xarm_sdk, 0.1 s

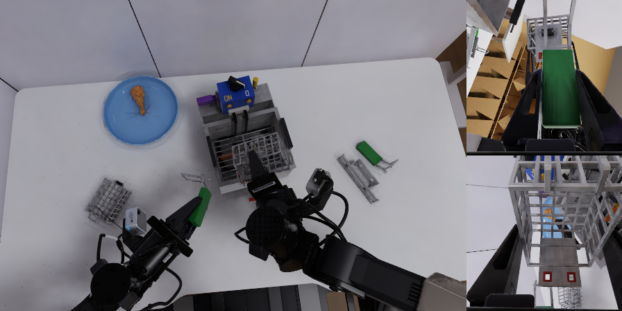R 315 -42 239, 90 15 -41, -34 -35 -87, 62. L 248 74 236, 69 -72 -6, 32 23 92, 28. Camera 168 20 837, 27 -3 -96, -10 -100 0
right.set_servo_cartesian([314.9, -42.3, 238.5, -115.3, -15.4, -73.3])
right.set_gripper_position(567)
left.set_servo_cartesian([247.7, 73.8, 235.5, 94.0, 22.9, 45.7])
left.set_gripper_position(252)

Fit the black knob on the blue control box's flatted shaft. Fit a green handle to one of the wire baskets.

right.set_servo_cartesian([315.7, -41.0, 240.5, -114.7, -15.0, -73.6])
right.set_gripper_position(195)
left.set_servo_cartesian([237.5, 42.7, 238.6, 89.3, 26.7, 40.5])
left.set_gripper_position(0)
